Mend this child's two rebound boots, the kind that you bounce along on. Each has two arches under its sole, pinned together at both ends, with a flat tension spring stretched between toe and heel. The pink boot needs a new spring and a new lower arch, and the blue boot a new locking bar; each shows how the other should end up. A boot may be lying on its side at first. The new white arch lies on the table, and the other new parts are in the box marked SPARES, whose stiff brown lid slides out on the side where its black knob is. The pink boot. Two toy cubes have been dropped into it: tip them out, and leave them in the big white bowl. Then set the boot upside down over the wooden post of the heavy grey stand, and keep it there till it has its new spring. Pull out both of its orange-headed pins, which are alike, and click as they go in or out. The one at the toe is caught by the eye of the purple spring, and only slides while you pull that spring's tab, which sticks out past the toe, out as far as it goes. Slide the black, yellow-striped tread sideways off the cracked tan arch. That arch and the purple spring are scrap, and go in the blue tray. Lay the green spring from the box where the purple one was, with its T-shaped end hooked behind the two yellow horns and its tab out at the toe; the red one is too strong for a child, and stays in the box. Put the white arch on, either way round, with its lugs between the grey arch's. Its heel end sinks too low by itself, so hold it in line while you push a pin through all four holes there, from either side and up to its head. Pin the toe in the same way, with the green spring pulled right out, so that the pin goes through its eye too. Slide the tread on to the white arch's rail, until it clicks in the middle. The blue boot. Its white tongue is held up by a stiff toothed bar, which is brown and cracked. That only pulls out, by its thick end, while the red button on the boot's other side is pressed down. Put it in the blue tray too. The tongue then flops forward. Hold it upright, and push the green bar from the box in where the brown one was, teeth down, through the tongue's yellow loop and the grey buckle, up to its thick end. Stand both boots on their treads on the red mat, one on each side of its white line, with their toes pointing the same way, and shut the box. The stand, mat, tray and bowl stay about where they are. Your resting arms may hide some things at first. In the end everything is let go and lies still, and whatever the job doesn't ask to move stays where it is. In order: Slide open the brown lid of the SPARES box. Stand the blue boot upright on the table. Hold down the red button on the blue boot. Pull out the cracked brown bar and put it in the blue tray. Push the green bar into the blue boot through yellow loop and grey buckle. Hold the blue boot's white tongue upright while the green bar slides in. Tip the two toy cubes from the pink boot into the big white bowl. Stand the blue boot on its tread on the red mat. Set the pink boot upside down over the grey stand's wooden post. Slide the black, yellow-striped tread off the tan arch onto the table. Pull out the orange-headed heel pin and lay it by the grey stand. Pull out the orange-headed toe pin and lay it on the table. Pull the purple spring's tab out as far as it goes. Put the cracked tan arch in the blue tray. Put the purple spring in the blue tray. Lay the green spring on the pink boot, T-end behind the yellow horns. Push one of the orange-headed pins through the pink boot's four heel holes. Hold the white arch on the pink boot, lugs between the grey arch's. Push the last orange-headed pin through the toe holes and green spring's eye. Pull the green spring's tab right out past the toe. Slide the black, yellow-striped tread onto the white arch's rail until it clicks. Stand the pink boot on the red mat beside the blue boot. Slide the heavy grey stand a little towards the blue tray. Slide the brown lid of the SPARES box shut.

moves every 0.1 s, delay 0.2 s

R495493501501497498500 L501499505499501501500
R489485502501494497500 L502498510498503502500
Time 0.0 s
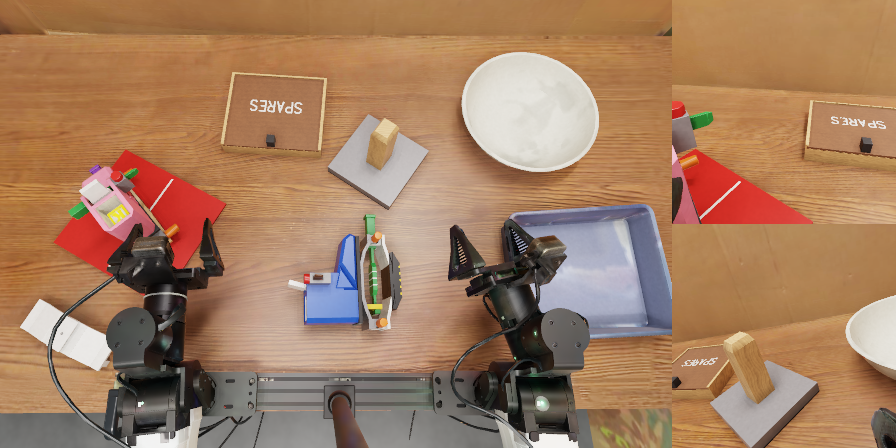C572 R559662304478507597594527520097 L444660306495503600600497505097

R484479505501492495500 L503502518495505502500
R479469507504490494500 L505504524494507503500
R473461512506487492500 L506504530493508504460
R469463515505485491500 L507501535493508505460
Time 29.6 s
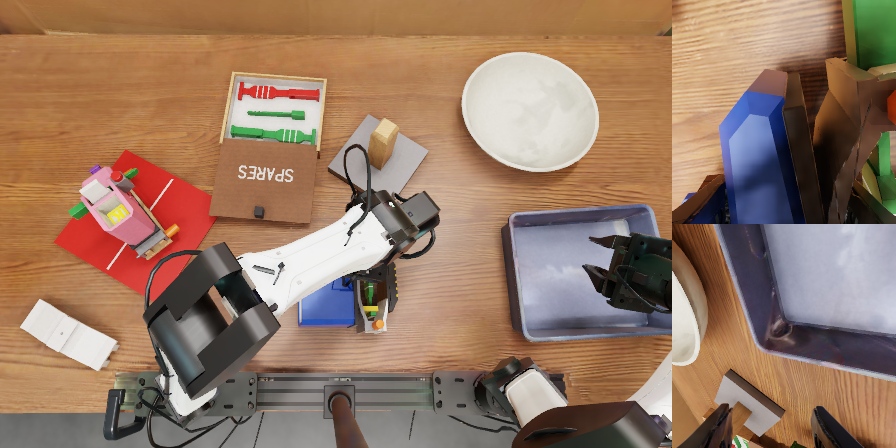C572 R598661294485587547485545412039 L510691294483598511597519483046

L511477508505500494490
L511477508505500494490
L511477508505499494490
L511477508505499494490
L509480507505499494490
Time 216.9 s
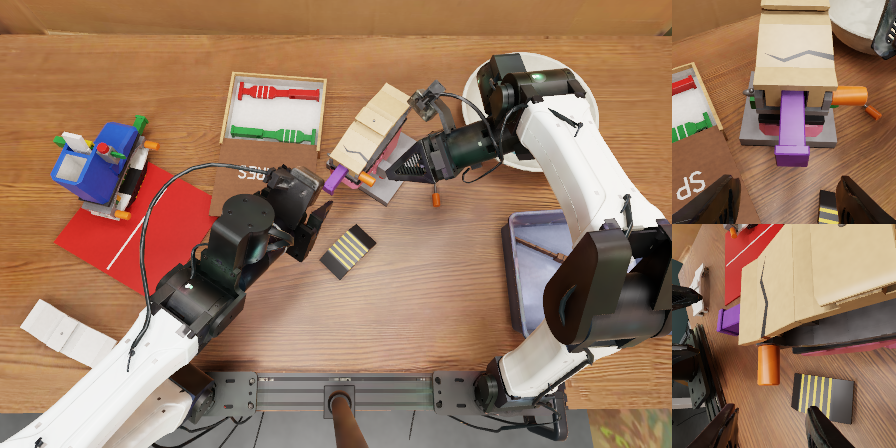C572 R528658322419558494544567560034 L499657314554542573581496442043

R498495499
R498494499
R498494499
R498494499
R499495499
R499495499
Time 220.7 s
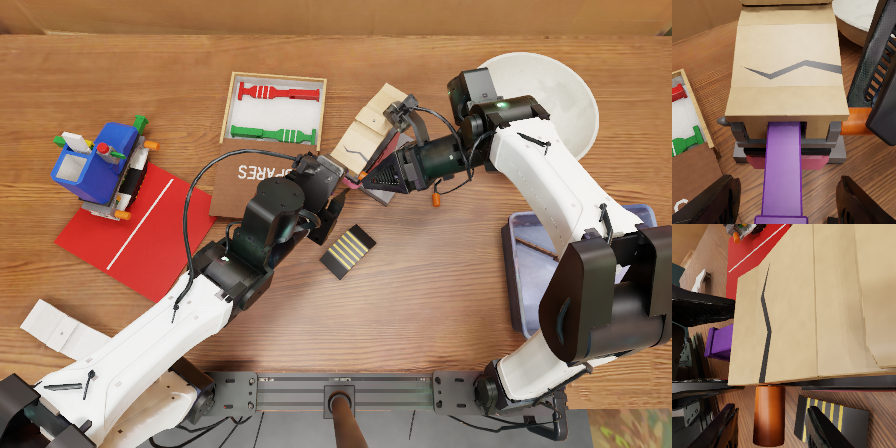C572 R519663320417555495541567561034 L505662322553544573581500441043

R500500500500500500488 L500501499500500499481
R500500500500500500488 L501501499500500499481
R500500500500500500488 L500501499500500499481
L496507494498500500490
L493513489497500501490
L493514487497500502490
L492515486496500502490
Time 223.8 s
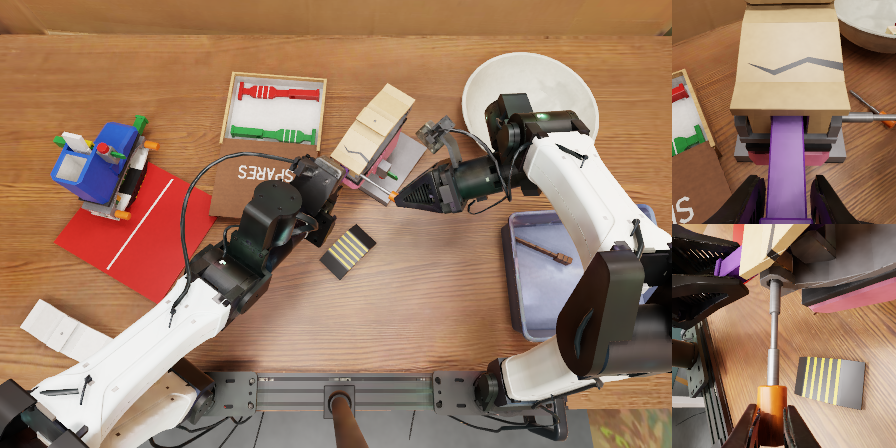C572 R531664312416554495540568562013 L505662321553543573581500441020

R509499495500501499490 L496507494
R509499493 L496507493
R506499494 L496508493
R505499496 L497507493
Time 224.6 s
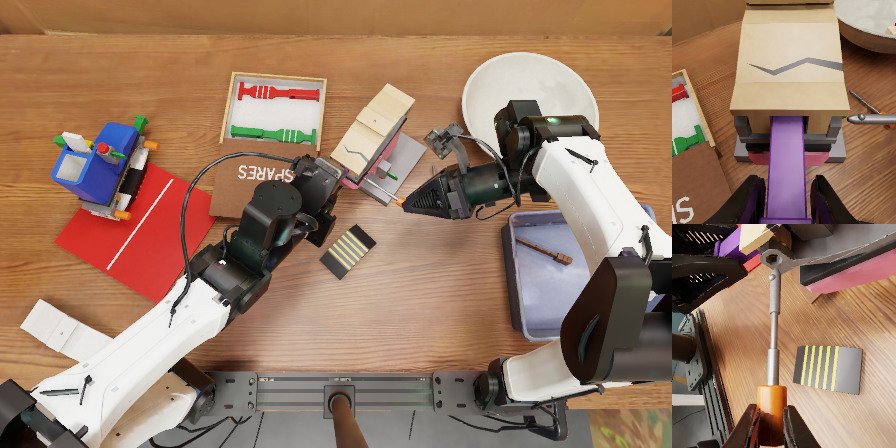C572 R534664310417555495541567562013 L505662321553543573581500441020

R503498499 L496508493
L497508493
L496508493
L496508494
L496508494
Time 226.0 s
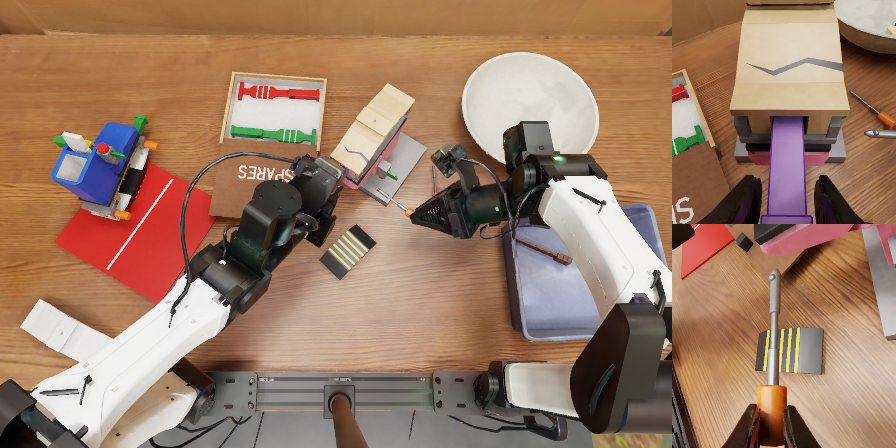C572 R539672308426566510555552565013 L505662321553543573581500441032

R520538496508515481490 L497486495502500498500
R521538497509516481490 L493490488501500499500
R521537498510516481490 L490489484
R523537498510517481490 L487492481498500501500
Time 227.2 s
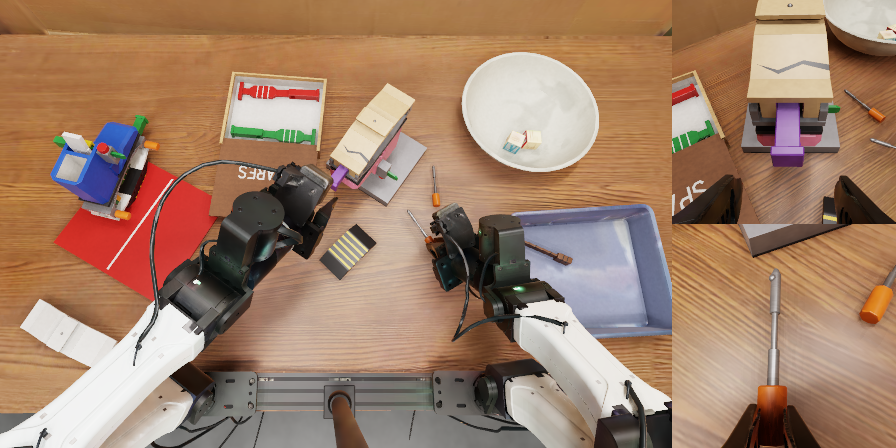C572 R553700304468577555585498553013 L501656315553542573581500441041

R501515499498503498490 L500503499
R501512500498502498490 L500502500
R501511502500502499490
R500510506503502500490
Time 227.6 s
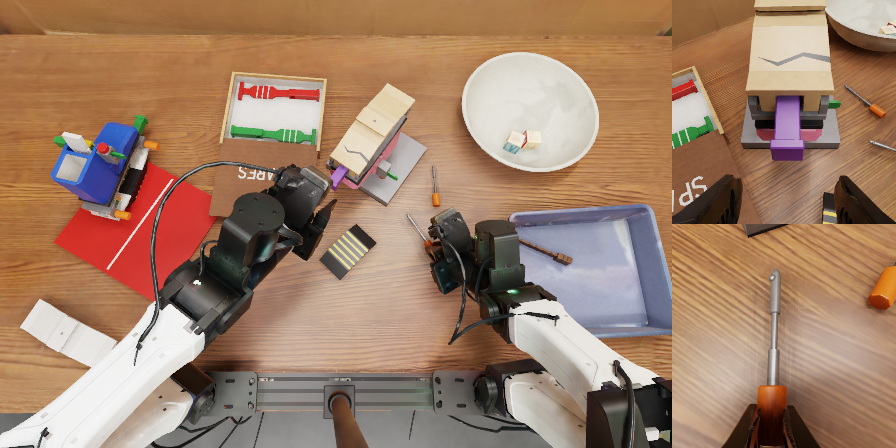C572 R553704303469578554585497553013 L500657315553543573581500441041

R500509504
R501509500
R501506500
R501504501
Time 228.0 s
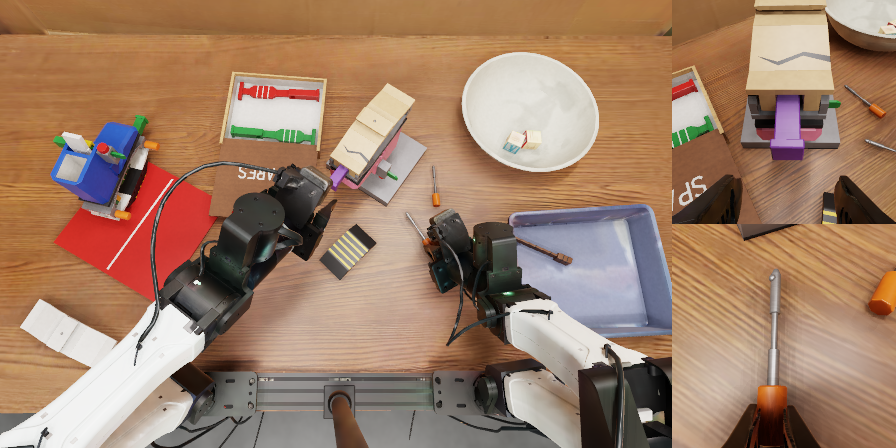C572 R553705304469576557585495552013 L500657315553543573581500441041

R501504501
R501504501
R501504501
R501502501
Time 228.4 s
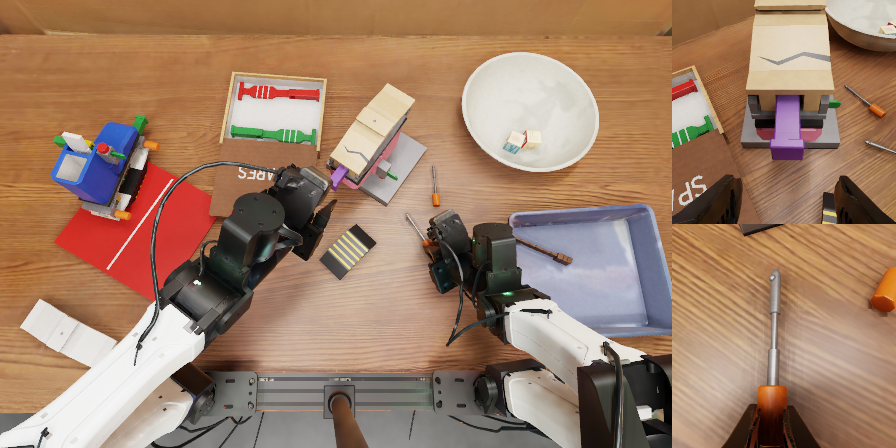C572 R553706304469576557585495552013 L500657315553543573581500441041

hold
hold
hold
hold
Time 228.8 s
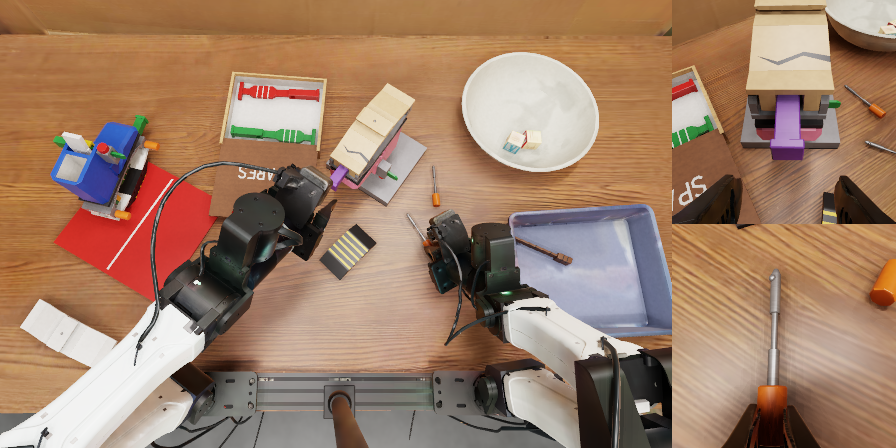C572 R553707304470577557586495551013 L500657315553543573581500441041

hold
R499499501500499500522
R499499501500499500522
R499499501500499501516
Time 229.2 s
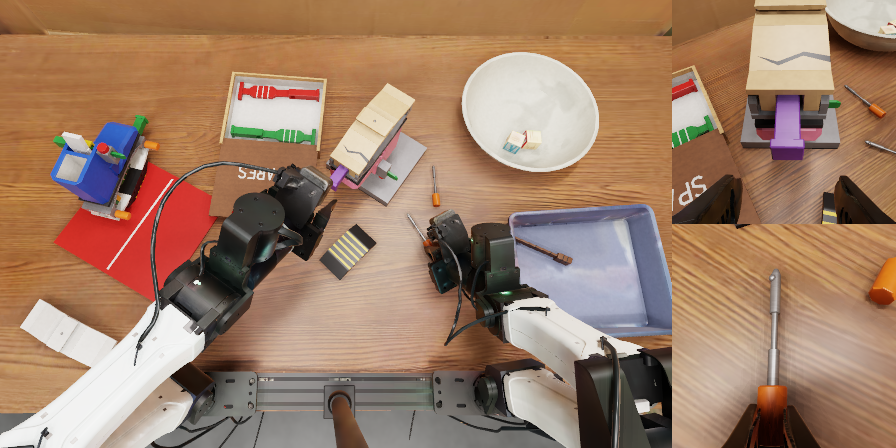C572 R553707304470577557586496551015 L500657315553543573581500441041

hold
hold
R499498501
R500488507503499501500
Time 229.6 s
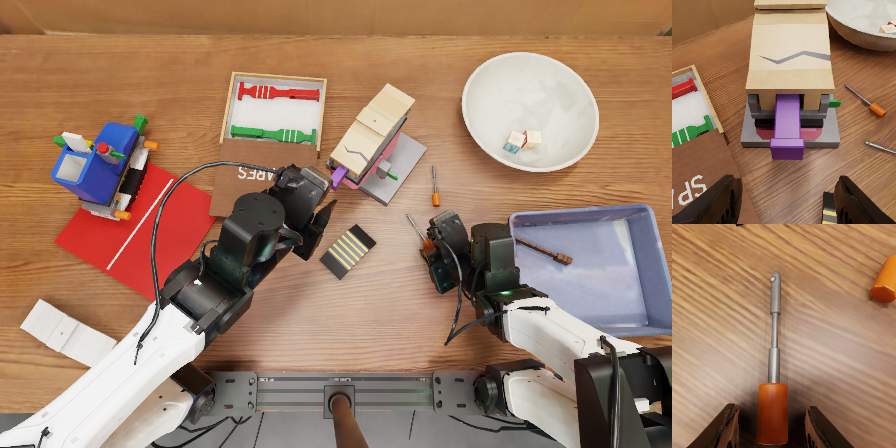C572 R553707304470577556586496551034 L500657315553543573581500441041

R501477513506499502500
R500467512507499502500
R500460510508499503500
R498460506504502508500
R495460506501504514500
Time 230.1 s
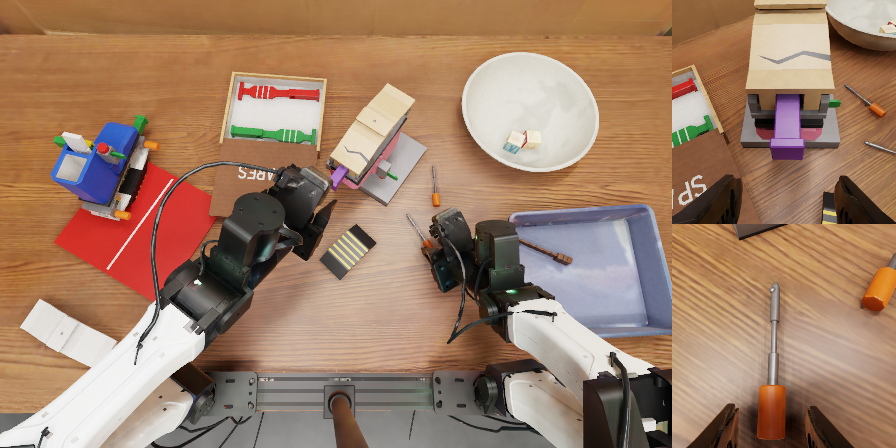C572 R553703304469576557586497551034 L500657315553543573581500441041

R492465511499506520500
R489469513498508524500
R487472512496509526500
R487472512496509526500
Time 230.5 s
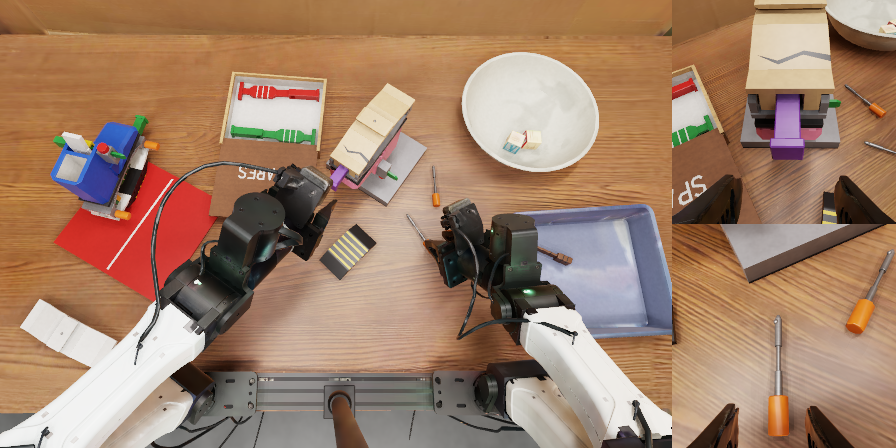C572 R552693305462572558588510546034 L500657315553543573581500441041

R487471515496509527500
R488471515496509527500
R488478510493509527500
R489484505491510526500
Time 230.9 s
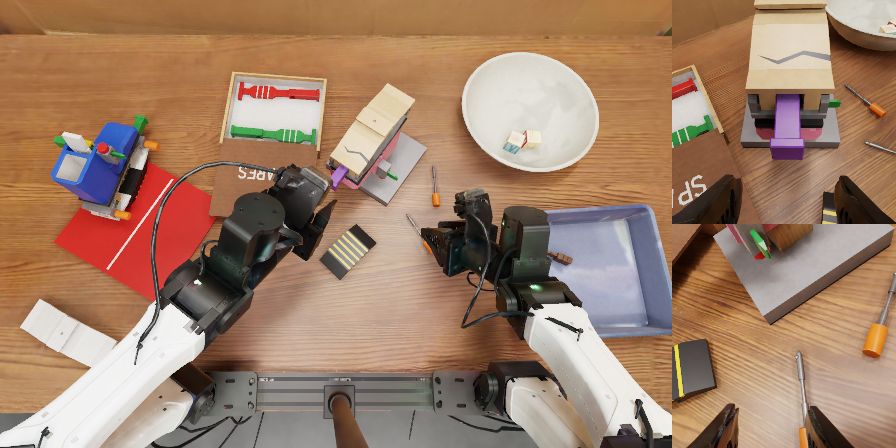C572 R548688308452564560587530539034 L500657315553543573581500441041

R487484504490509526500
R485484503490508526500
R485486503489508526500
R486488502488508526500
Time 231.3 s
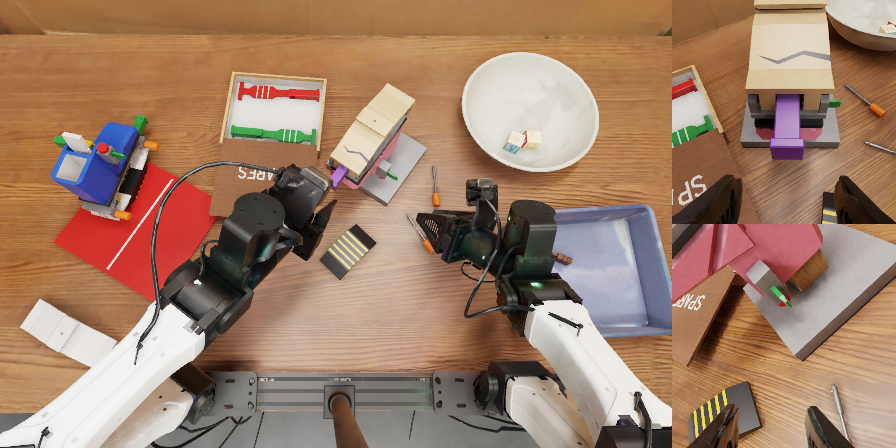C572 R543681312443552564580551530034 L500657315553543573581500441041

R488492502487509526500
R490494504487511526500
R492494505487511525500
R492494505486511525500
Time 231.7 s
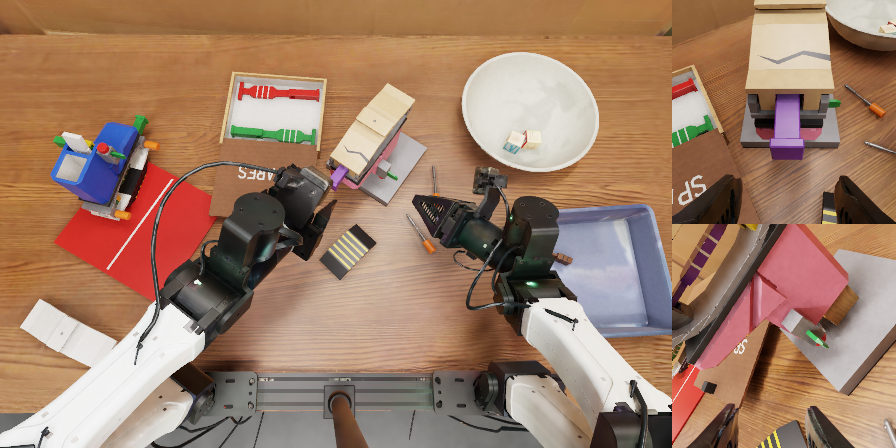C572 R538672317437536569565572522034 L500657315553543573581500441041

R493493507487512525500
R494493508487512525500
R496494509487513525500
R497494510488513525500
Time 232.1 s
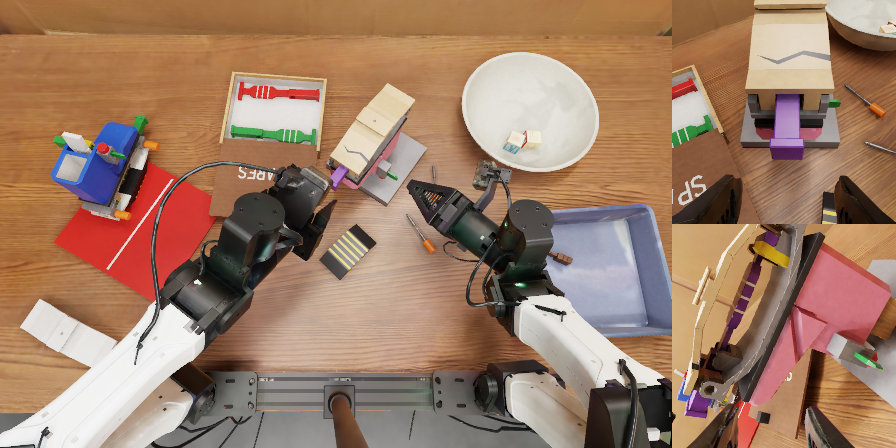C572 R534666320434523572548586516034 L500657315553543573581500441041

R497488513490513526500
R497484517491513526500
R497483516491513525500
R496482516493512524500
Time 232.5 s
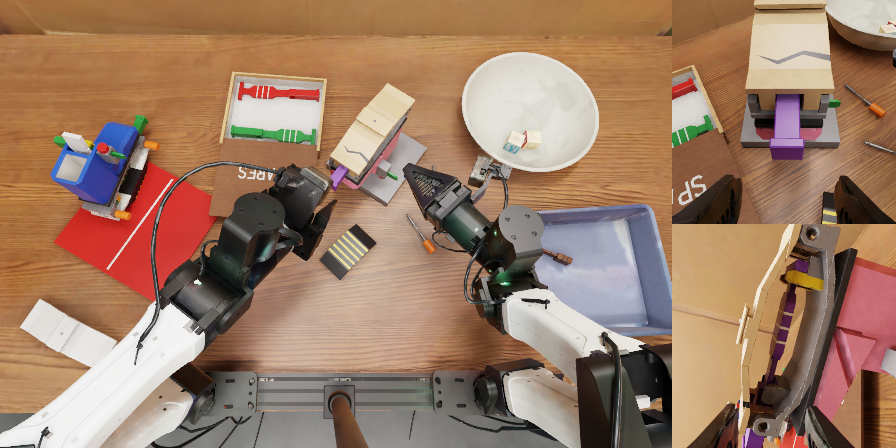C572 R530659324436509577526596510034 L500657315553543573581500441041

R497483517496510518500
R499488517498508511500
R499490516500506506500
R500490511501504504500
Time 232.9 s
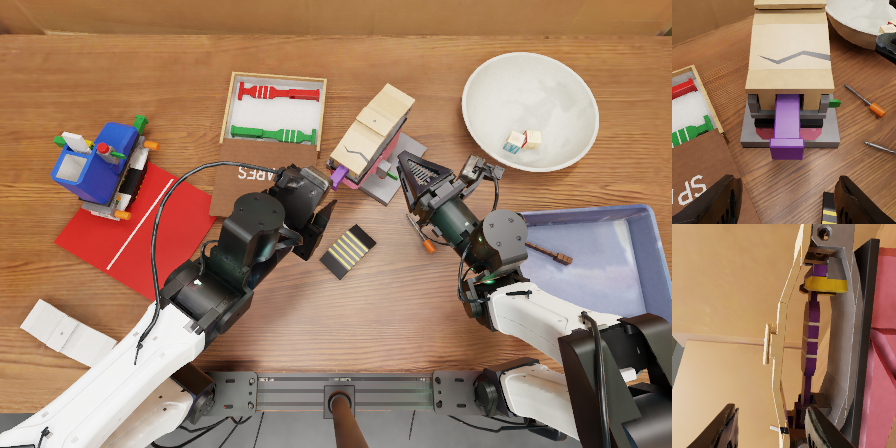C572 R526654328442502581506600502034 L500657315553543573581500441041

R499493509501503502500
R498496507
R496499508500502501500
R497498507
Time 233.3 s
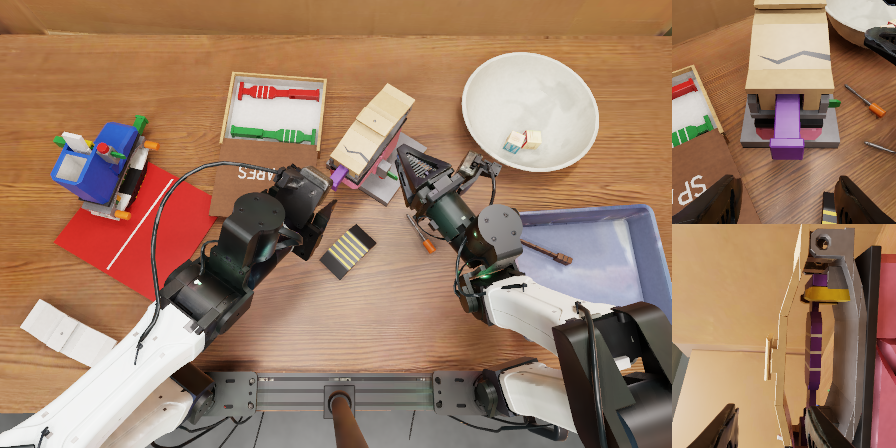C572 R525654329443501582504600502034 L500657315553543573581500441041

R499495506501503501500
R500493505502503501500
R501492505502503501500
R501492505502502501500
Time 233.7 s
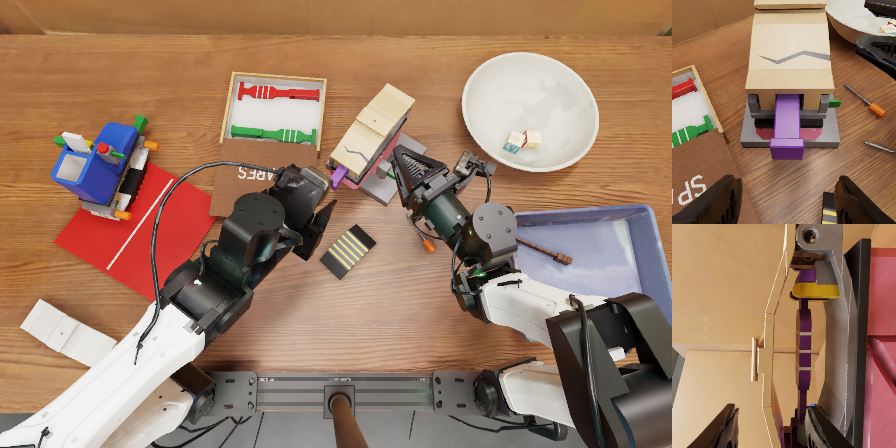C572 R524656330442503582505600500034 L500657315553543573581500441041

R501493505502502501500
R501494504
R501497503
R500498502
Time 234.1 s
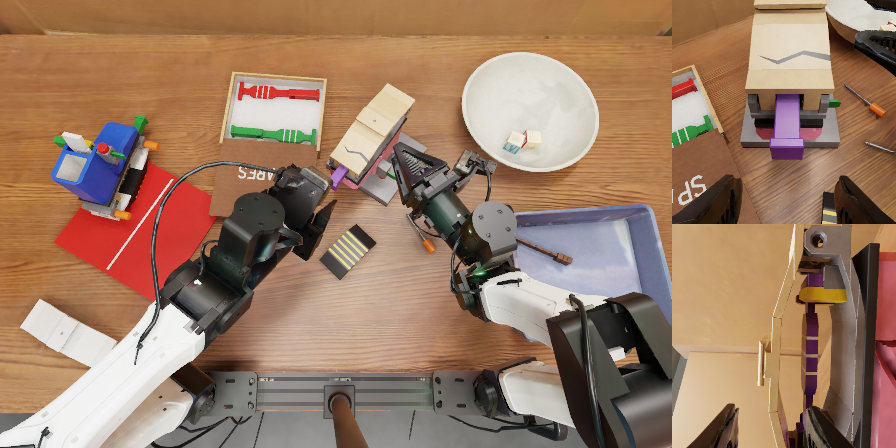C572 R524655331443502582504600501034 L500657315553543573581500441041

hold
hold
hold
hold
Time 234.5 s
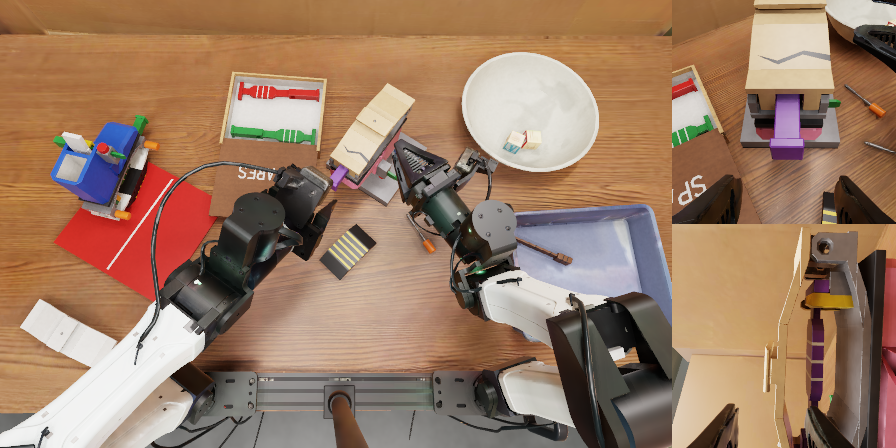C572 R525654331444501583504600502034 L500657315553543573581500441041

R498500502
R496500505
R493500510
R491501513499500500500
R494500510
R495501509
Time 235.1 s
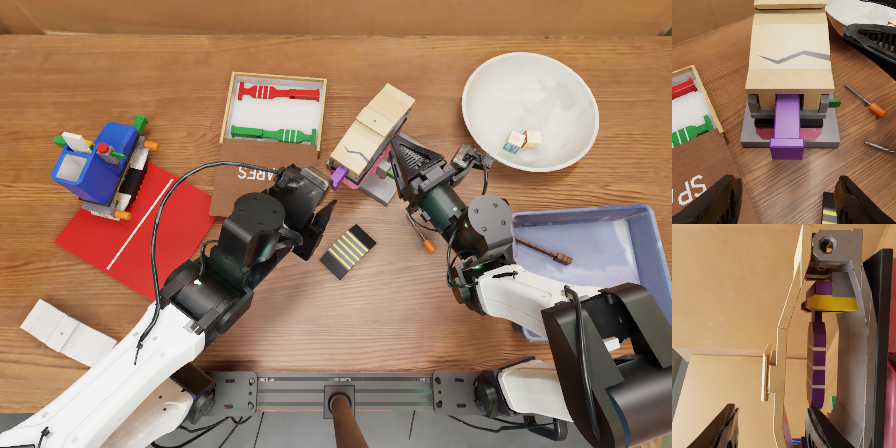C572 R522654334444501583504600502034 L500657315553543573581500441041

R495503509
R494505509
R495504508
R496505506
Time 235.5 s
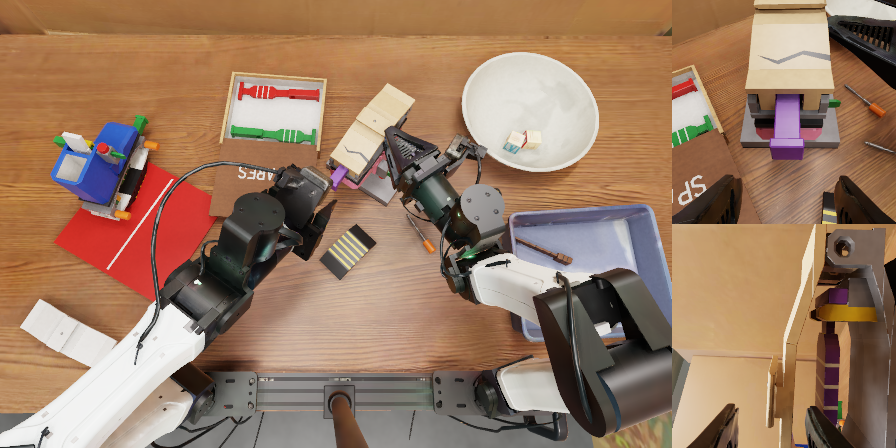C572 R520653338444500583503600503034 L500657315553543573581500441041

R496504506
R496504506
R496503506
R498504504
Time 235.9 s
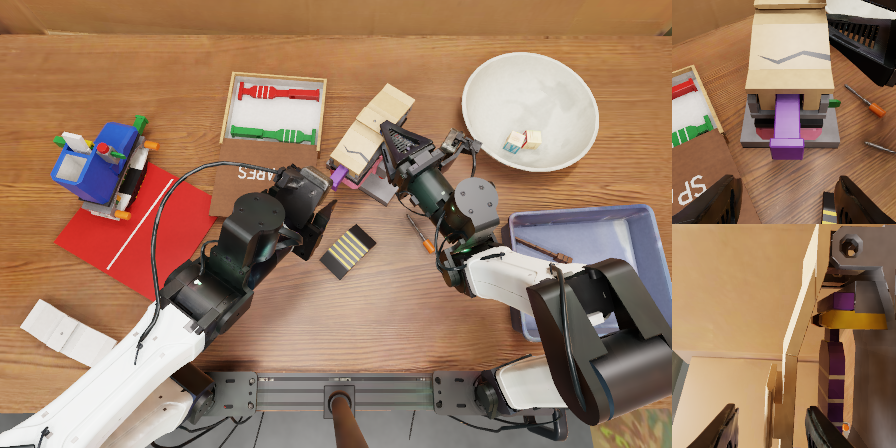C572 R519653339444500583503600502034 L500657315553543573581500441041

R499505502
R500505501
R500505501
R500505501
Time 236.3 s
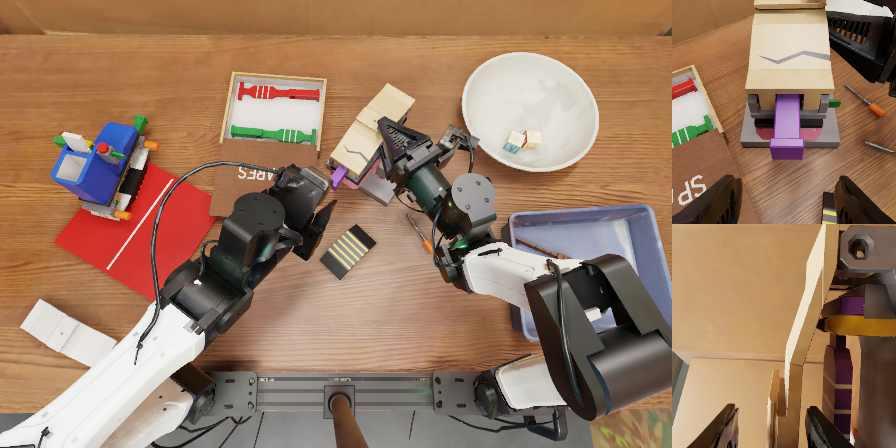C572 R518653341444500583503600503034 L500657315553543573581500441041

R500505501
R500503500
hold
hold
hold
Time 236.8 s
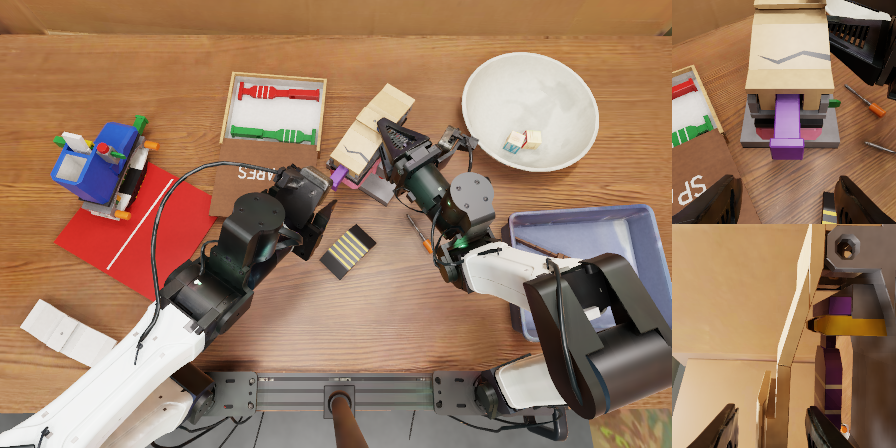C572 R518654341444501583504600501034 L500657315553543573581500441041

R500500500500500500467
R500500500500500500467
R500500500499500500488
R500500499500500500488
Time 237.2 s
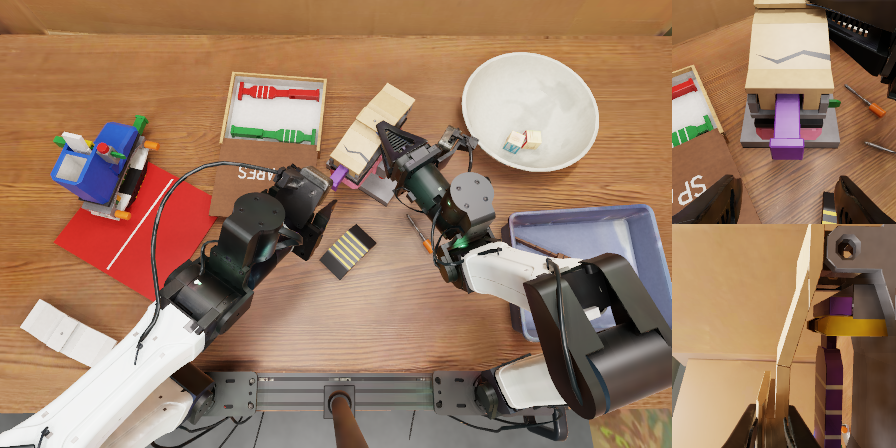C572 R518654341444501583504600501013 L500657315553543573581500441041

R500500499500500500488
R501490498501500501490
R501480497503500502490
R501472497504500502490
R501465498504500502490
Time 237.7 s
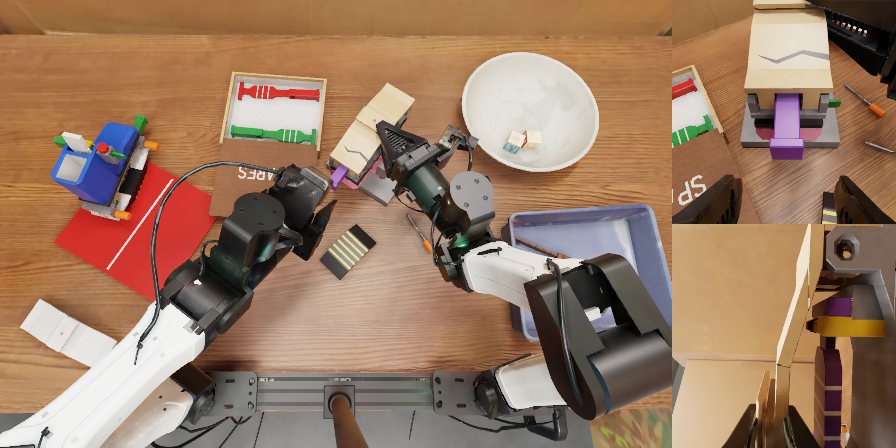C572 R518654341444502583504600500013 L500657315553543573581500441041

R501461499504500502490
R501460501503500502490
R501467501504500502490
R501474500505500502490
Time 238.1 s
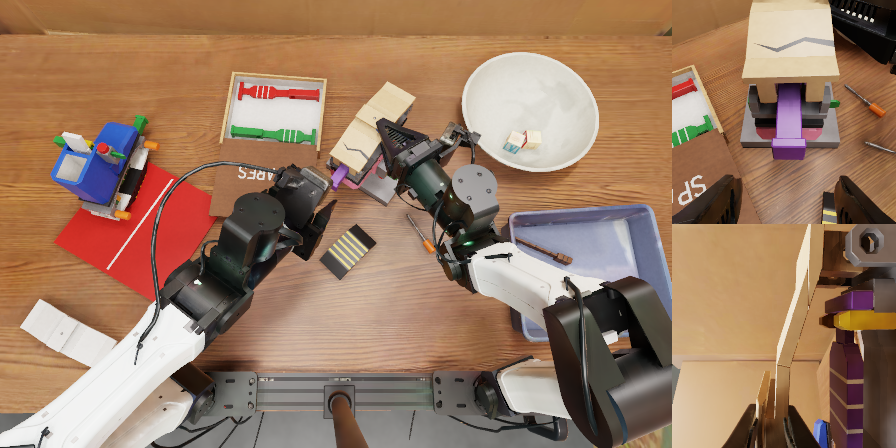C572 R518649341444506582505600496013 L500657315553543573581500441041

R501481500505500502490
R501483500504500502490
R501483500504500502490
R501482500504500502490
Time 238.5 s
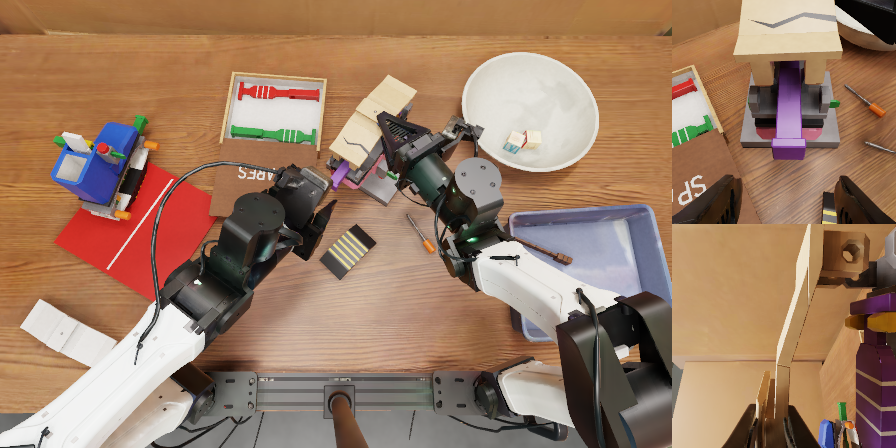C572 R518647341444506582505600496013 L500657315553543573581500441041

R501484500504500502490
R501489500503500501490
R501496500
R501498500
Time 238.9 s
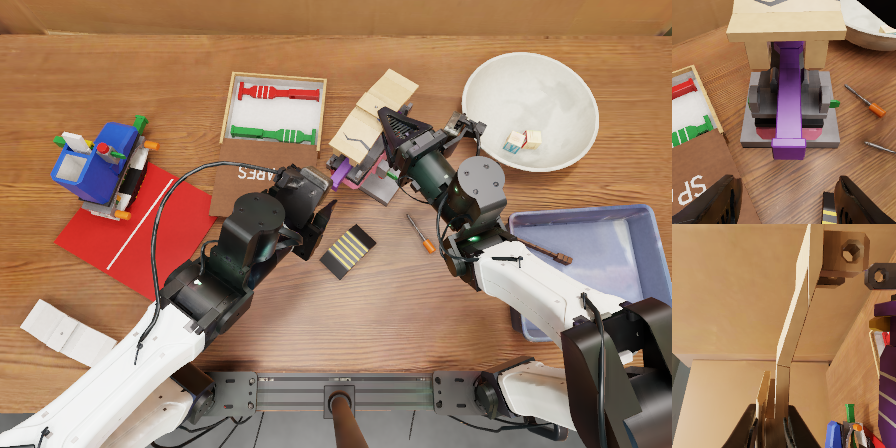C572 R518644341444503583504600499013 L500657315553543573581500441041

R501498500
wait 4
R508504496501500498490
R516509492502500496490
R524511487502501493490
R525519481500502490490
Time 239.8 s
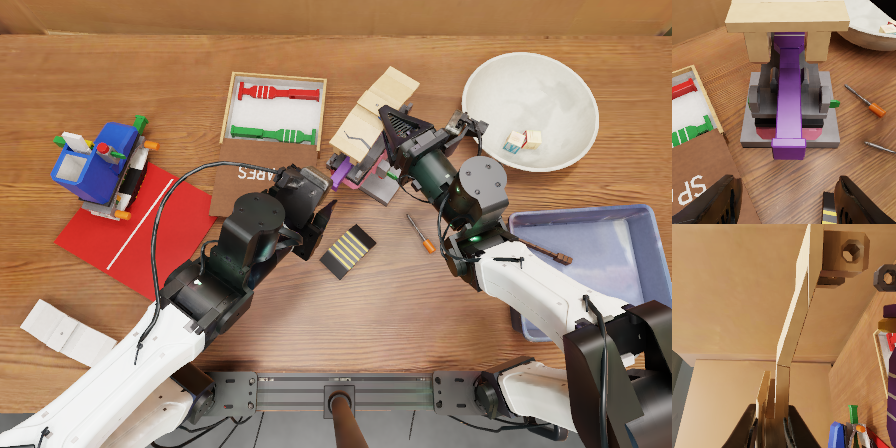C572 R519642341444501583504600501013 L500657315553543573581500441041

R527523477497502487490
R529525476496502485490
R532525476496503484490
R531525476495503484490
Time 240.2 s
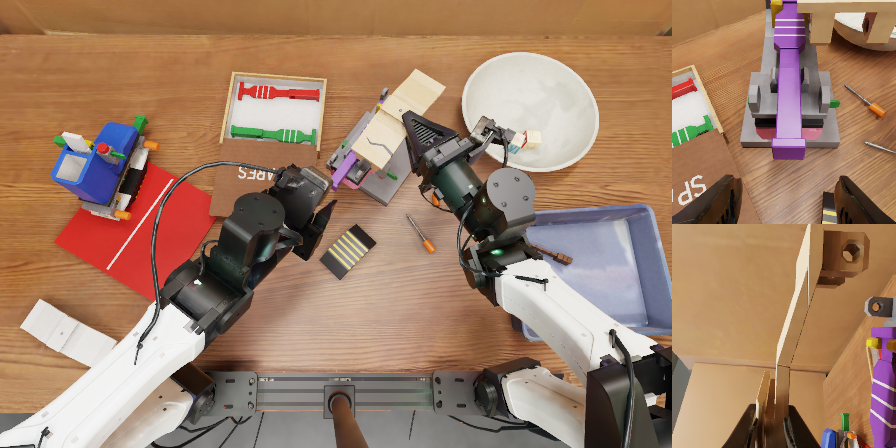C572 R529641336448504586512599503013 L500657315553543573581500441041

R530528476493503483490
R531528476493503483490
R531520479494503482490
R530514481495504482490
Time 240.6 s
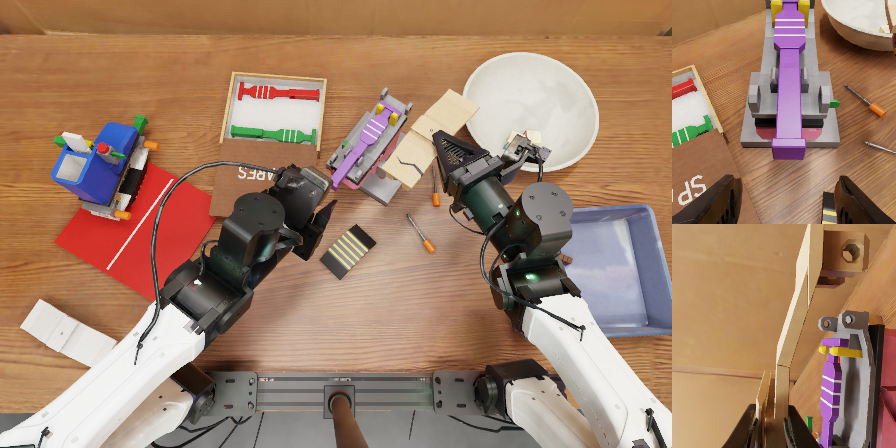C572 R539643330454514588524597497013 L500657315553543573581500441041

R530513482494504482490
R530509484495504482490
R533508485494505481490
R535510485493506480490
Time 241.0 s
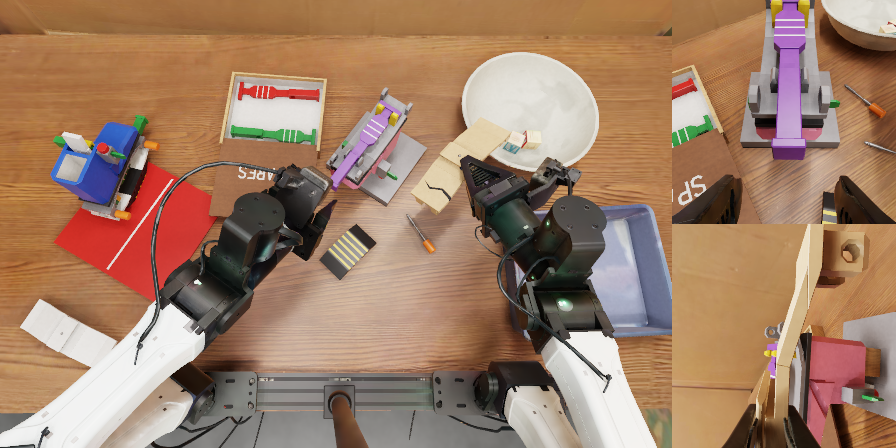C572 R550649322464531588538591484013 L500657315553543573581500441041

R523507491496503485490
R523508491495503485490
R528512488491504485490
R534516484488506483490
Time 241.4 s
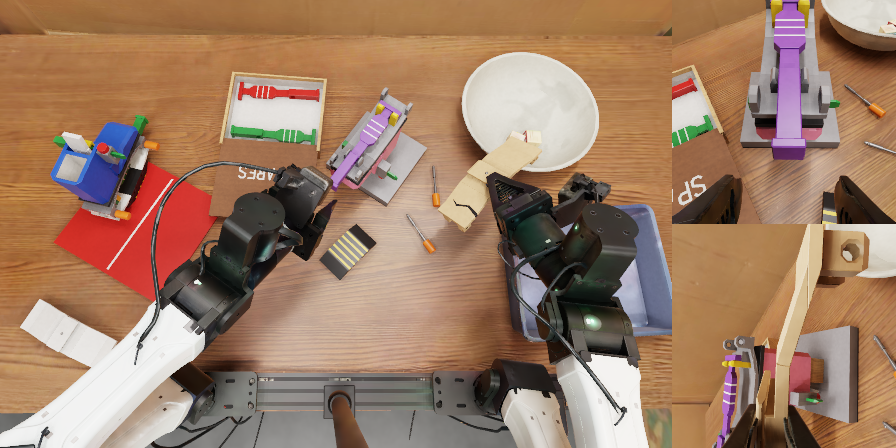C572 R560651316475542587549583474013 L500657315553543573581500441041

R536514483488507482490
R536516483487506481490
R538517483485506481490
R539519482483506482490
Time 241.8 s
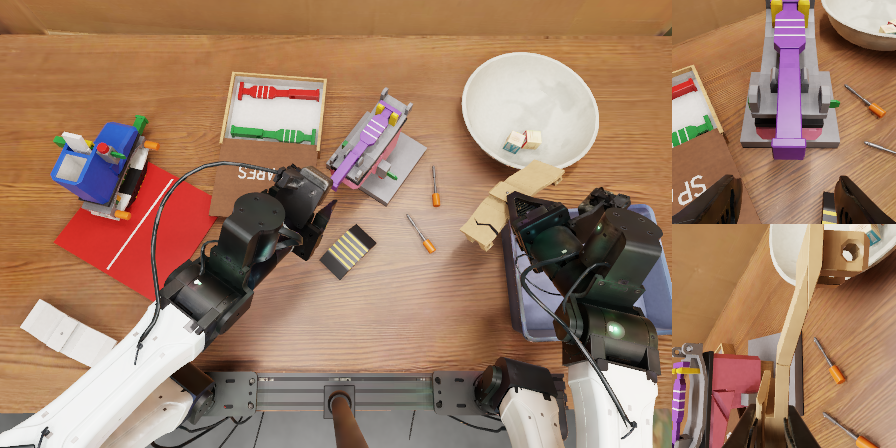C572 R570655310488557581556571458013 L500657315553543573581500441041

R539519482483506482490
R538521481481506483490
R538522479480506484490
R539522478479506485490
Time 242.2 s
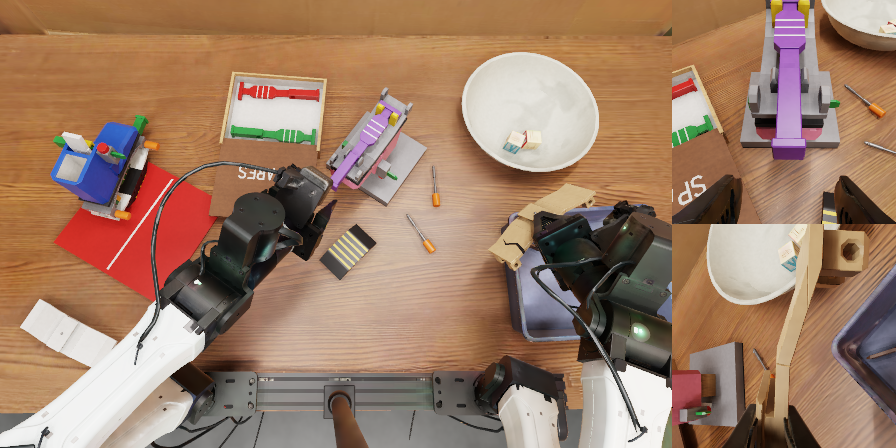C572 R581659303504570571562554443013 L500657315553543573581500441041

R539523477478505485490
R538523477477504486490
R537524476476504487490
R536524475475504489490
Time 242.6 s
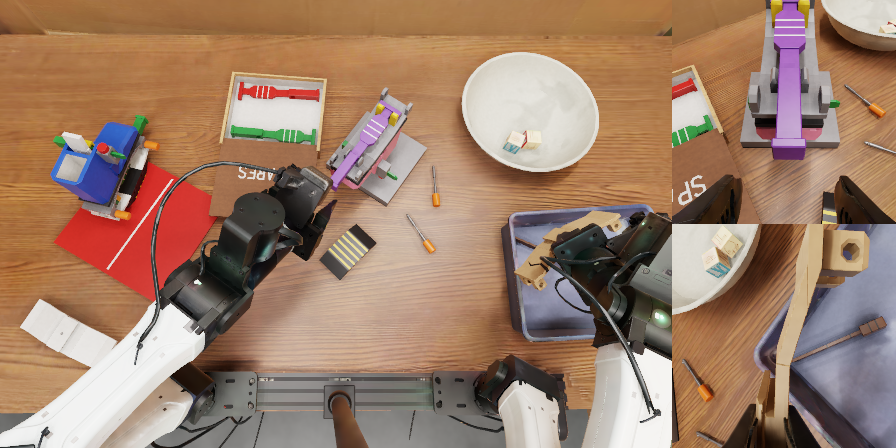C572 R592664296518581555562534430013 L500657315553543573581500441041

R536524474475504490490
R532526475474503493490
R527530476473502496490
R514537479479501499490
